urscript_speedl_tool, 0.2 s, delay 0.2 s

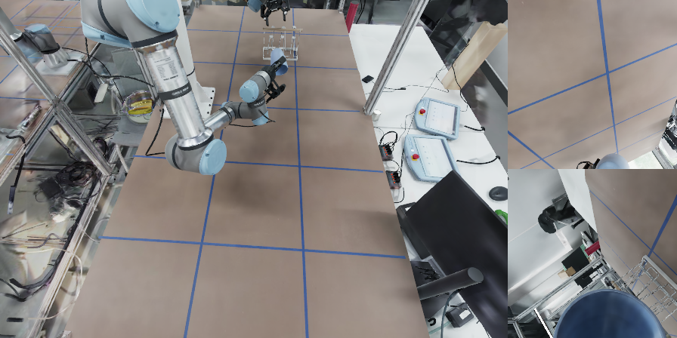R 120 735 1112, 45 15 88, -57 81 15, 75. L 115 675 1368, 9 66 -75, 90 -37 -22, 88. Camera 1018, 0 82 57, 100 0 0

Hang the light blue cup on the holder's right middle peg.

speedl(in_tool([0.002, 0.000, -0.005, 0.00, 0.00, 0.00]), a=5) # right
rq_move(153) # right
speedl(in_tool([-0.037, -0.003, 0.042, -0.10, -0.20, 0.00]), a=5) # left
rq_move(0) # left
